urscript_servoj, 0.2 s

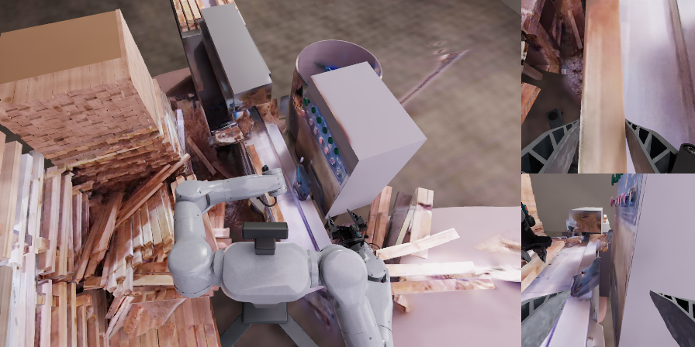R joints -160 -73 122 -129 31 -10 27, 258 -298 159, 94 25 -24, 27 -96 3, 78. L joints 26 -74 0 -91 -130 -7 87, 440 -2 58, 41 16 -90, 34 -94 -1, 40. Camera -124 1 1206, 48 2 -88, 1 -100 -2
servoj([-2.7954, -1.2773, 2.1378, -2.2570, 0.5466, -0.1781, 0.4673]) # right
rq_move(0) # right
servoj([0.4481, -1.2939, -0.0045, -1.5905, -2.2672, -0.1299, 1.5222]) # left
rq_move(125) # left

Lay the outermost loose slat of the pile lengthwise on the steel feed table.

servoj([0.4353, -1.4984, 0.0003, -1.3502, -2.2774, -0.1035, 1.4903]) # left
rq_move(255) # left
